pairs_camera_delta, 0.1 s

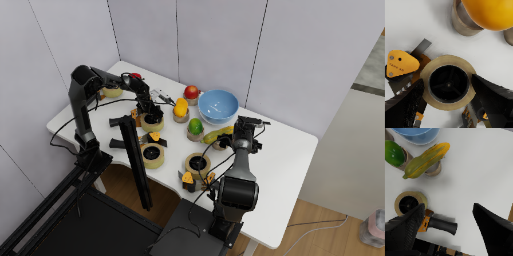R 176 72 1166, 7 28 96, 97 19 -13, 89. L -188 -61 1428, 13 50 86, 74 53 -42, 88. Camera 1144, 1 -63 -77

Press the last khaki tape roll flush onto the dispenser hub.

R: position x=+0 y=+0 z=+0 rotation rx=+0.0 ry=+0.0 rz=+0.0 grip=+1 | L: position x=-4 y=+10 z=+3 rotation rx=-0.7 ry=-0.9 rz=+0.4 grip=+1
